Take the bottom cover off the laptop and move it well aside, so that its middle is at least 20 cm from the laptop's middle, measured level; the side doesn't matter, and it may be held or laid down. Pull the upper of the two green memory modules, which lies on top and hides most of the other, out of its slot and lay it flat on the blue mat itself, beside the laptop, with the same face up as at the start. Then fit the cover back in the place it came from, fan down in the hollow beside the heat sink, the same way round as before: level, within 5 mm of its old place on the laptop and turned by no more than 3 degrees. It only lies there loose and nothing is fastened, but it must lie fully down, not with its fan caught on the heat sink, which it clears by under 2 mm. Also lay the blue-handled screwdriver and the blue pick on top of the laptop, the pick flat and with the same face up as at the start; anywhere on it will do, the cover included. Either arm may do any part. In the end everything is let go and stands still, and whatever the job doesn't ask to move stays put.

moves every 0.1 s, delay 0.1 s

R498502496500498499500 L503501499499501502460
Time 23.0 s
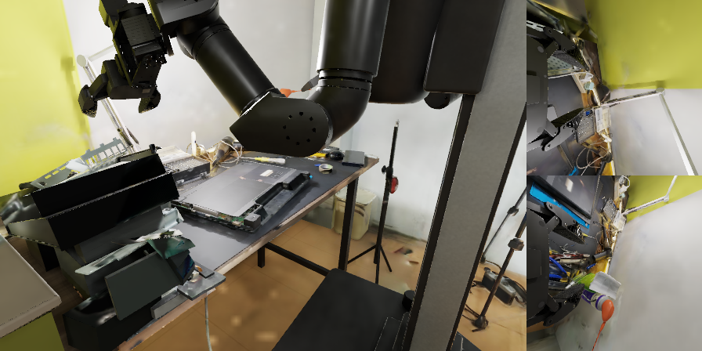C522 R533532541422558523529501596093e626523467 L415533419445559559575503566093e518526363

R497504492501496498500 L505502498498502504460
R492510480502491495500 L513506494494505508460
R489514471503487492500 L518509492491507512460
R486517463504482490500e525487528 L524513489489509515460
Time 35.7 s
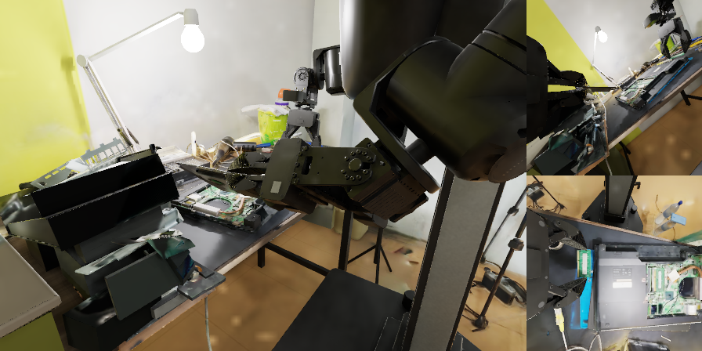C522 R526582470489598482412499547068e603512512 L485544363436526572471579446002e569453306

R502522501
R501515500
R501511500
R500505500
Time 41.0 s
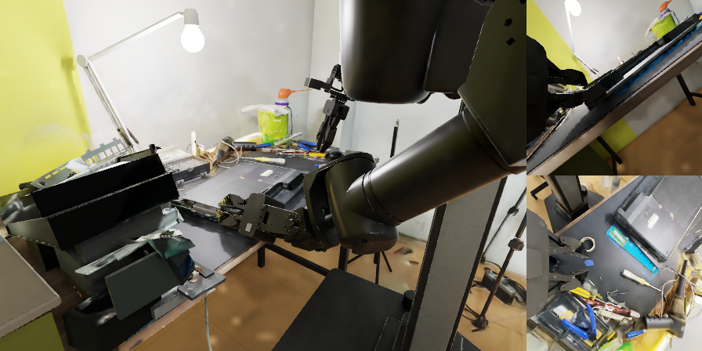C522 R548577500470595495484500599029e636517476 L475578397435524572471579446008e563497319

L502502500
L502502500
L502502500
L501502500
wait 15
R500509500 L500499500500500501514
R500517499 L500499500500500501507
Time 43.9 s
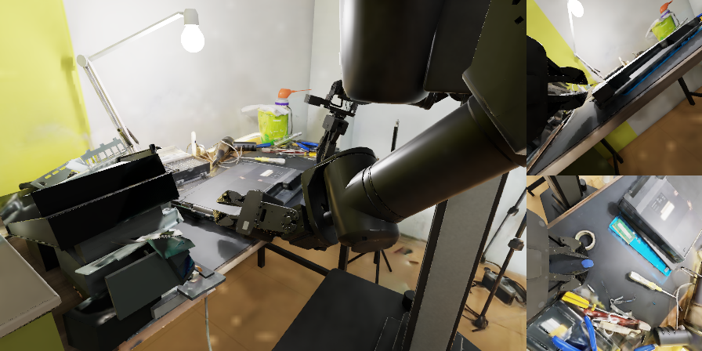C522 R548590499471595495484500599029e636518468 L474574394435525572470579446014e562493316

Re503498509 L517469493
L521470492
L514482494
L504493497e500492496
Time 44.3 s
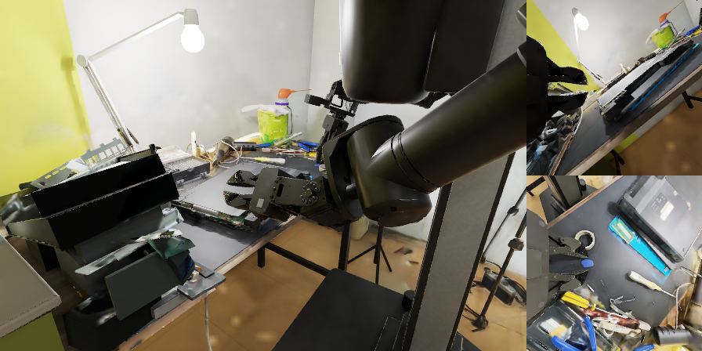C522 R548590499470595495484501599029e636518469 L482563392436525572471579446014e566483312

L498497499
hold
hold
hold
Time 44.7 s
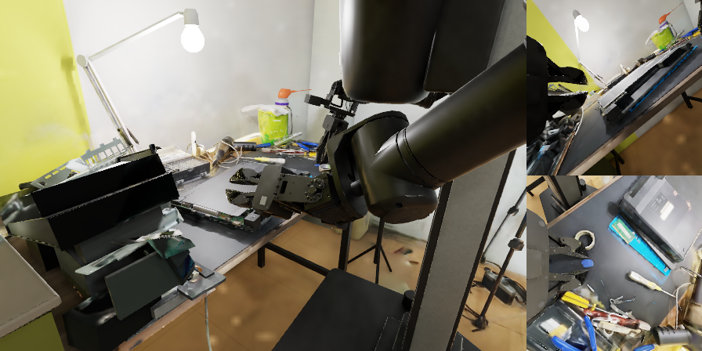C522 R548590499470595495484501599029e636518469 L481562392435525572470579446014e566481311

hold
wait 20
R500501500501500500484
R500501500501500500484
R501501498500499500488
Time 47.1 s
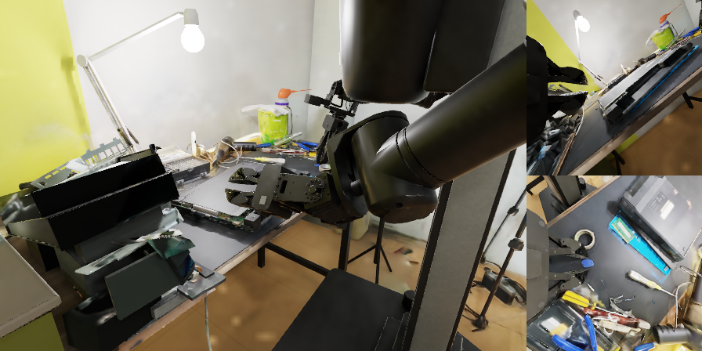C522 R548590500470595496485500599022e636518469 L481562392435525572470579446014e566481311

R501502498500499499493
R501502498499500499493
R501502498499500500493
R501501498
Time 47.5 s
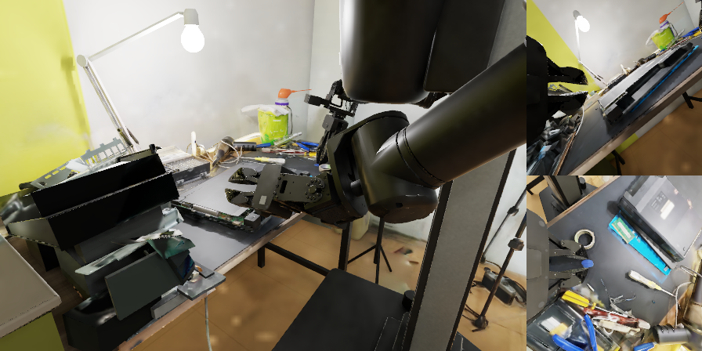C522 R548590500470595496484500599020e636518469 L481562392435525572470579446014e566481311

R501501498
R501502498
R501502498
R501501498
R501501498
R501501498
R501501498
R501501498
R501501498
R501501498
R501501498
R501501498
R501489498
R501476498
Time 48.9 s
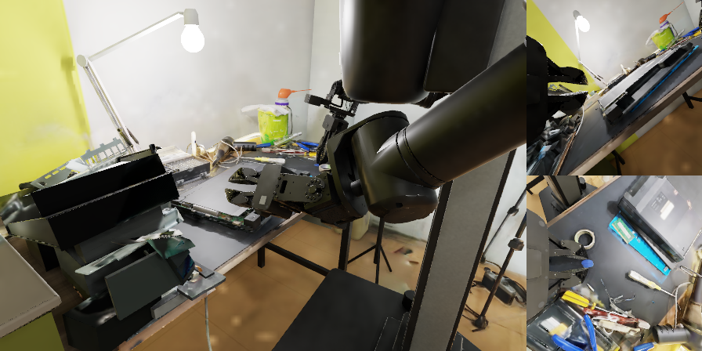C522 R549589499471595495485500599020e637517470 L481562392435525572470579446014e566481311

R494462500501498501490
R489456498501496501490
R472467487501488502504
R457480478502480502500e464513521
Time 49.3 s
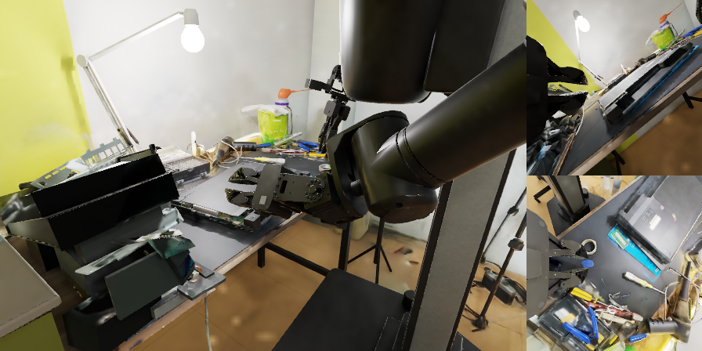C522 R545575497472596493479501598020e632518481 L481562392435525572470579446014e566481311

R451491472501477501490e457517508
R449498469500478501490
R449498471501477501504
R449497471501476501500
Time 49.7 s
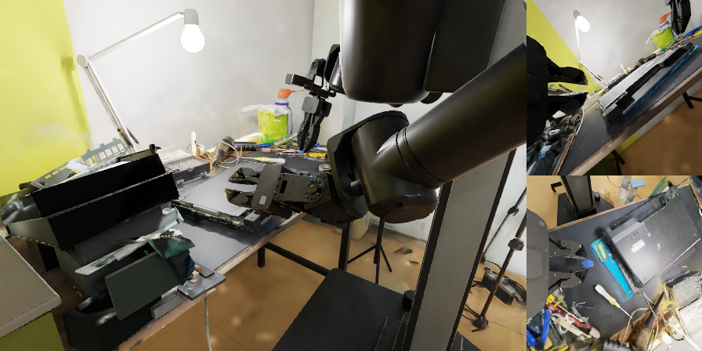C522 R529574486475596485452501588020e618522486 L481562392435525572470579446014e566481311

R449497471501477501490
R450498470500477501490
R453500472500479501504e450495518
R456502476501481501500e452491519
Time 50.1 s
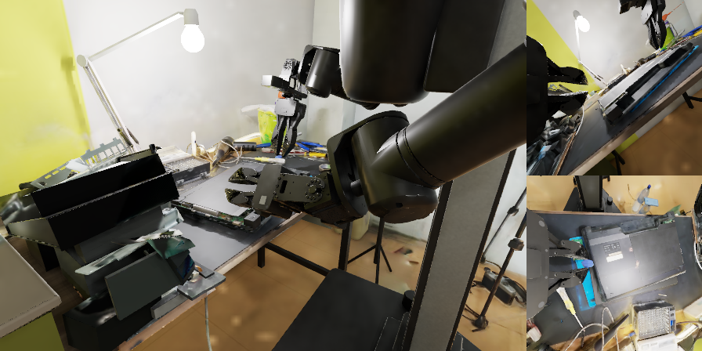C522 R507574471481595476424502565020e599524490 L481562392435525572470579446014e566481311

R473509489502488501490
R489515497501496501490
R499515500500499500504
R499509500e498496510
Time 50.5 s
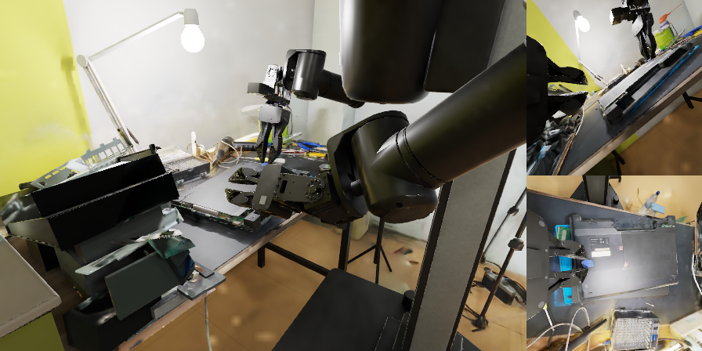C522 R501578468483595475417500556020e590523493 L481562392435525572470579446014e566481311

R498503500500500500490e496495511
R500500503
R500500502501500500504
R501500502
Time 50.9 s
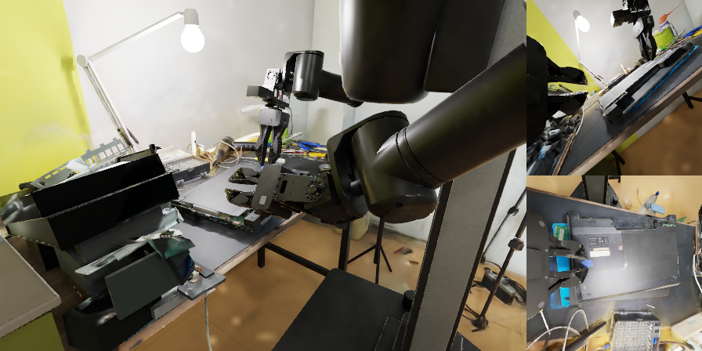C522 R500580467483595475417501556020e590522495 L481562392435525572470579446014e566481311

R501500502501500500490
hold
R500500501500500500504
hold
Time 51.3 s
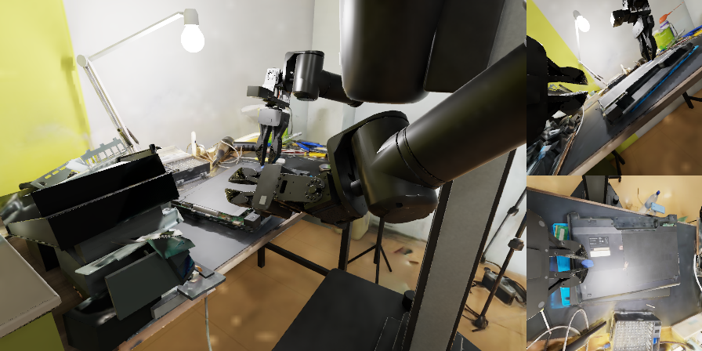C522 R500580468483595475417500556020e590522495 L481562392435525572470579446014e566481311

R500500501500500500490
hold
R500500501500500500504
hold
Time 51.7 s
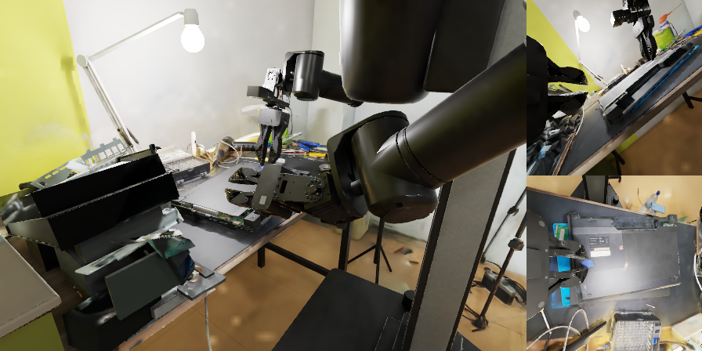C522 R501580468483595475417500556020e590522495 L481562392435525572470579446014e566481311

hold
R500500500500500500490
hold
R500500500500500500504
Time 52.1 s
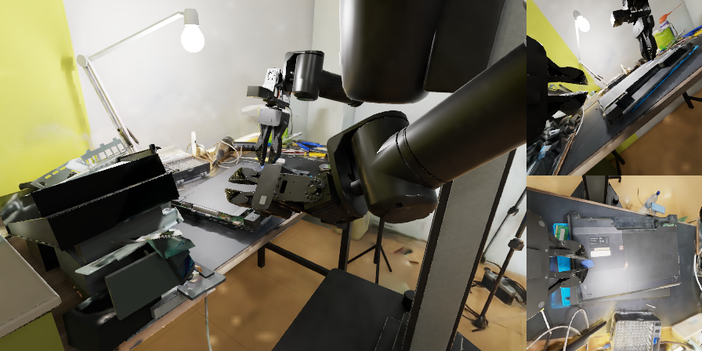C522 R501580468483595475417500556020e590522495 L481562392435525572470579446014e566481311

hold
hold
R500500500500500500490
hold
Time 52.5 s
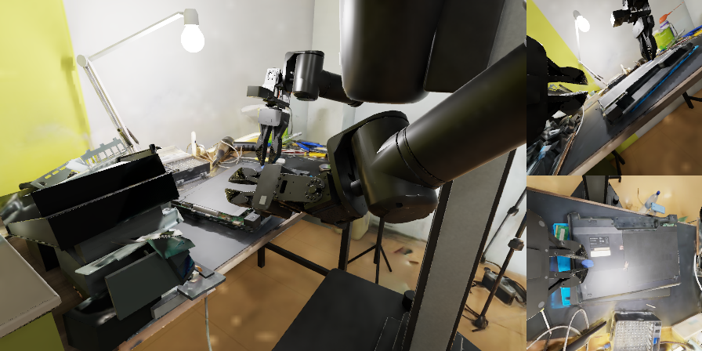C522 R501580468483595475417500556020e590522495 L481562392435525572470579446014e566481311

R500500500500500500504
hold
hold
R500500500500500500490
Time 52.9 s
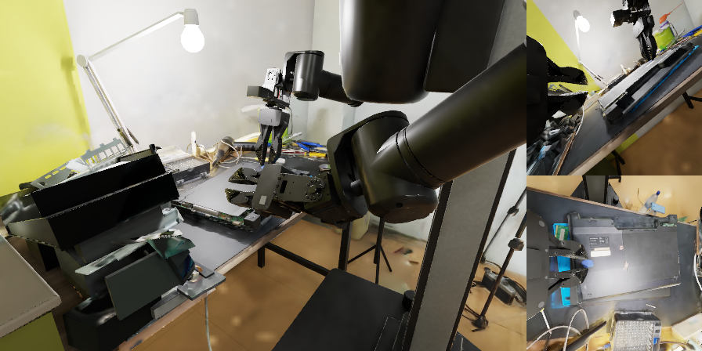C522 R501580468483595475417500556020e590522495 L481562392435525572470579446014e566481311

hold
R500500500500500500504
hold
hold
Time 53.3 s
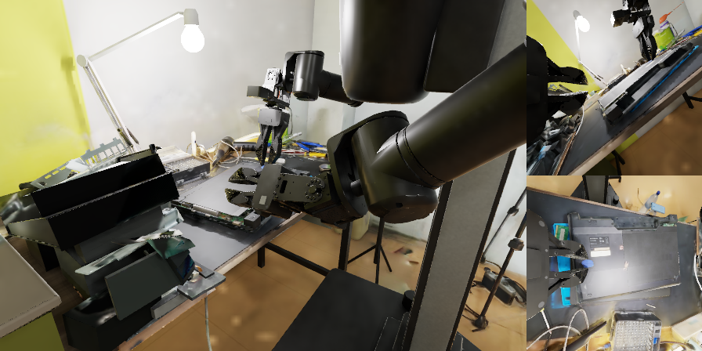C522 R501580468483595475417500556020e590522495 L481562392435525572470579446014e566481311

R500500500500500500490
R500500500500500500514
R500500500500500500508
R500500500500500500505
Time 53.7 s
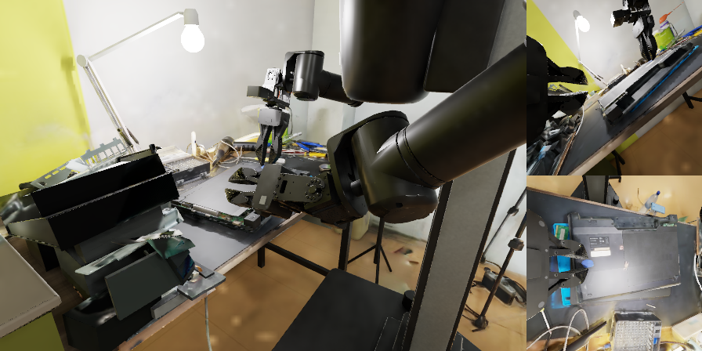C522 R501580468484595475417500556024e590522495 L481562392435525572470579446014e566481311

hold
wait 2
R499488500
R499476501
R497473518504505501500
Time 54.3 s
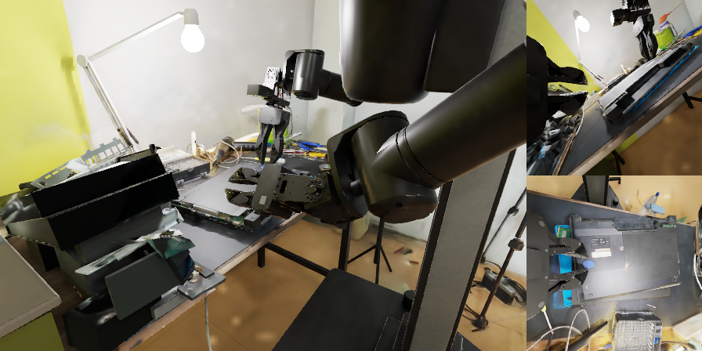C522 R501577468484596475418501557027e589521496 L481562392435525572470579446014e566481311

R497477535507510500500e487484528
R497487548508513498500e487482531
R496494556509515498500
R497499558510517497500
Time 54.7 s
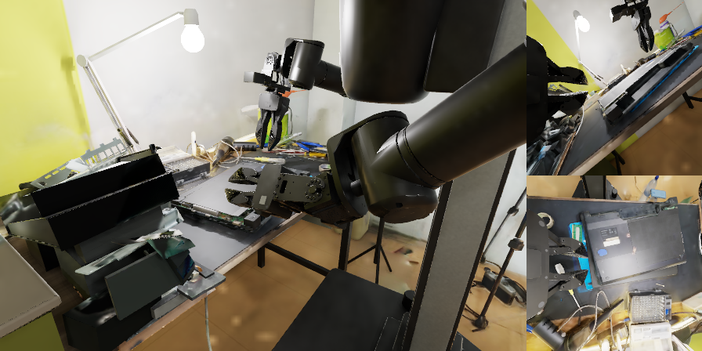C522 R500570484483598486428497569027e585516505 L481562392435525572470579446014e566481311

R498500558510517497500
R497499558510516498500
R498499558510517497500
R498499558510517497500e482485511
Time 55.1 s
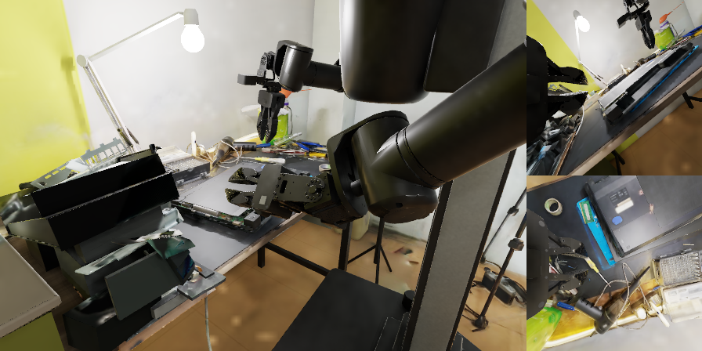C522 R500570508485599504447488584027e580511510 L481562392435525572470579446014e566481311

R497498558510517497500
R497498558510517497500
R497498557510517497500
R497504552508516498500
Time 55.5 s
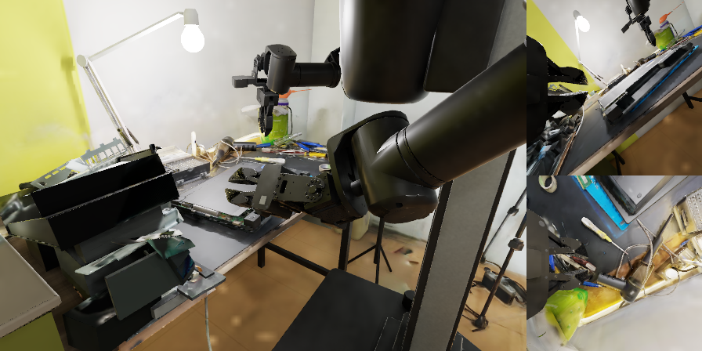C522 R499570532493597522469477592027e573507512 L481562392435525572470579446014e566481311

R497509550508514499500
R498521533503509499500
R499530520500505499500
R501521506
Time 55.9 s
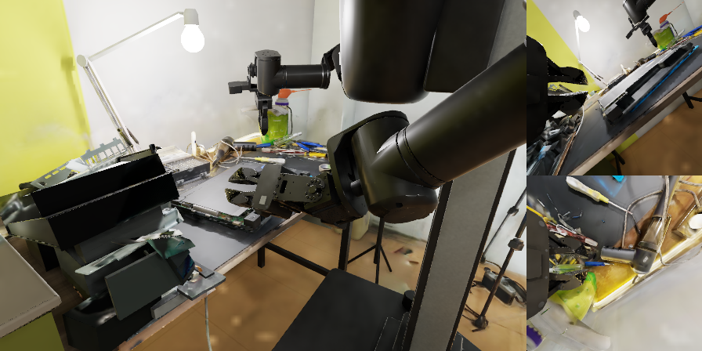C522 R498576551500595532483468593027e566507507 L481562392435525572470579446014e566481311

R501508498e499505492
R498500498e500503495
R499501496
R499500498
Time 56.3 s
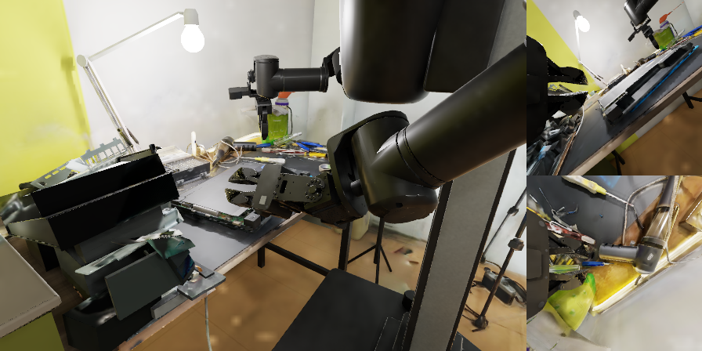C522 R499579552501595531484469594027e565509504 L481562392435525572470579446014e566481311

R498500498
R498500498
R498500498
hold
hold
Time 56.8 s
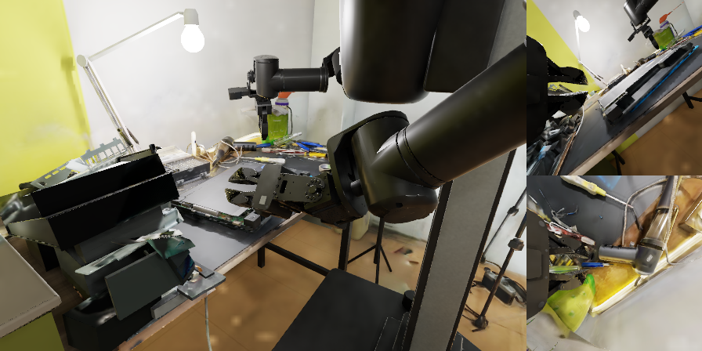C522 R498580552501595531484470594027e565509503 L481562392435525572470579446014e566481311

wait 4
R501508505
R501517510
R503522507
R503521505
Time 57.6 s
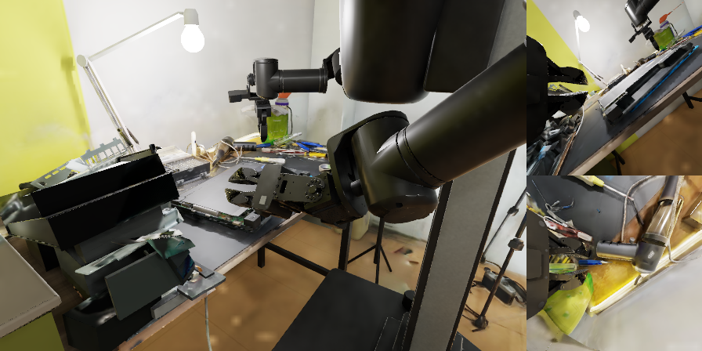C522 R498583555500595532484469594027e564509502 L481562392435525572470579446014e566481311

R502515502
R503510500
R501505499
R501503499
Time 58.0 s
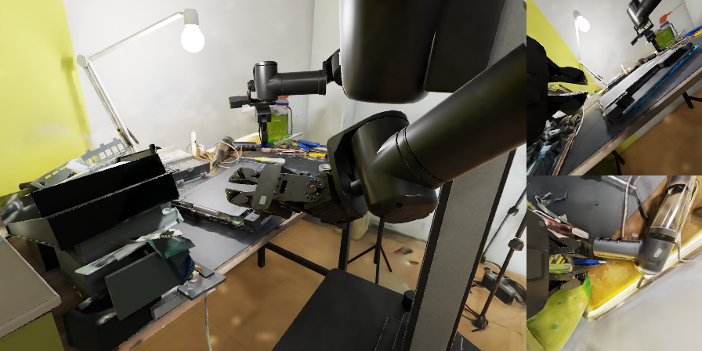C522 R498588556500595531484469594027e563510500 L481562392435525572470579446014e566481311

hold
hold
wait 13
R501501499501499500480
R501501499501499500480
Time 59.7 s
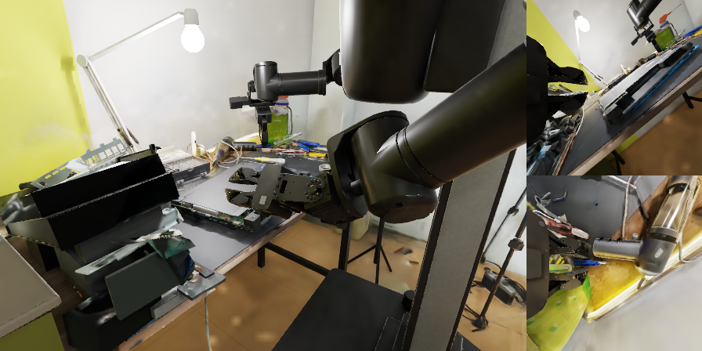C522 R498589556500595531484469594024e563510500 L481562392435525572470579446014e566481311

R500500501500500500486
R500499502500500500493
R500487498501500500493
R500475493501500501493
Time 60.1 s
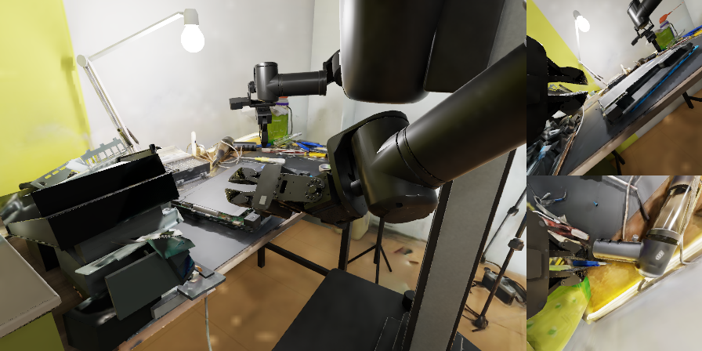C522 R499589555501595531484470594015e564510501 L481562392435525572470579446014e566481311

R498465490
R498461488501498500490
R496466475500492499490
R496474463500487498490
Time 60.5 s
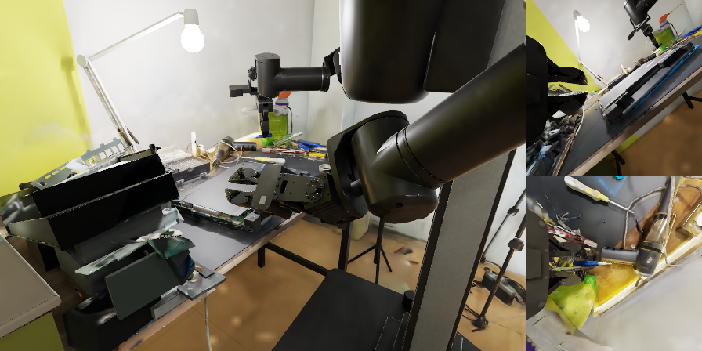C522 R499576549500596530483471594015e567509505 L481562392435525572470579446014e566481311

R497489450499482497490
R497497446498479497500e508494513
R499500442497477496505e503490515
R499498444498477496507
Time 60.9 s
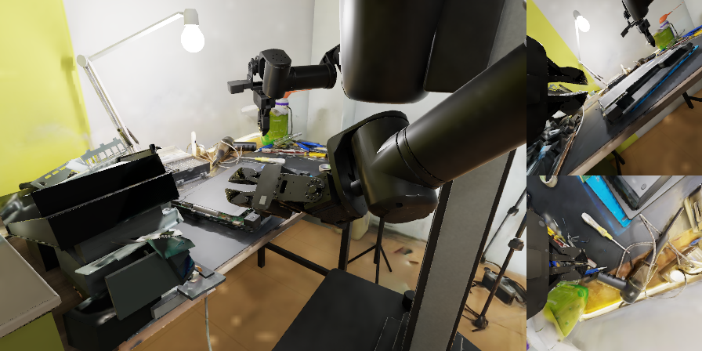C522 R499572528497597526459476588000e570507511 L481562392435525572470579446014e566481311

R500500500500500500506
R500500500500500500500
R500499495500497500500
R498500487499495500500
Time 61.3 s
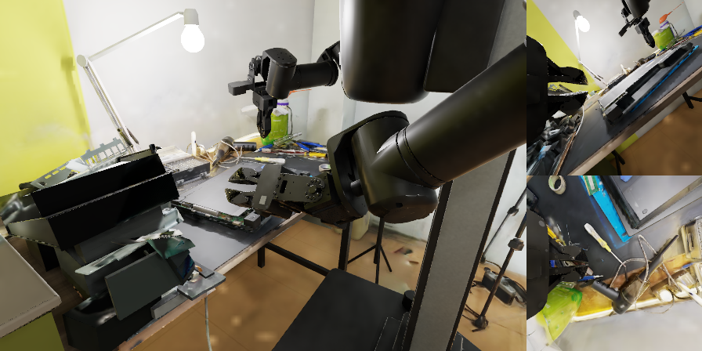C522 R499572521497597524449478583003e570505513 L481562392435525572470579446014e566481311

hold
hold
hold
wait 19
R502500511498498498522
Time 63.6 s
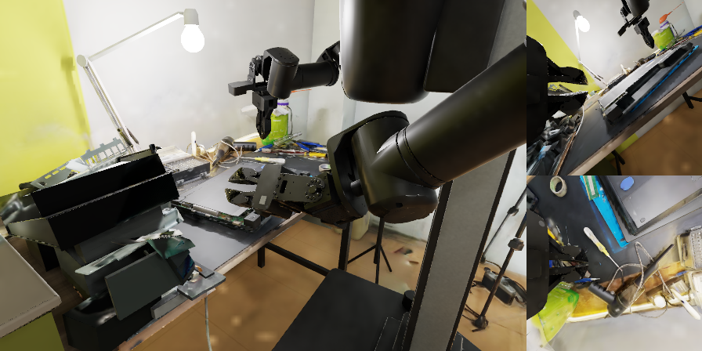C522 R498572519496597523447478582003e570505513 L481562392435525572470579446014e566481311

R504500522497497497522
R506499537495496497517
R507500543493493496507
R509501548493494496500
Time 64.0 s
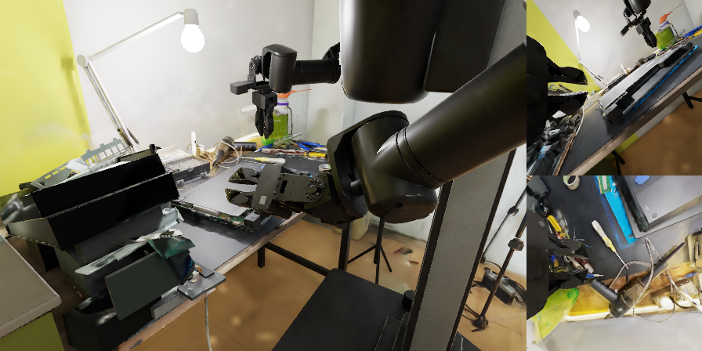C522 R500572529499599517440486578024e574504517 L481562392435525572470579446014e566481311

R509503547493495495500
R507514534495497496500e501488511
R504523524e498494505
R503517509
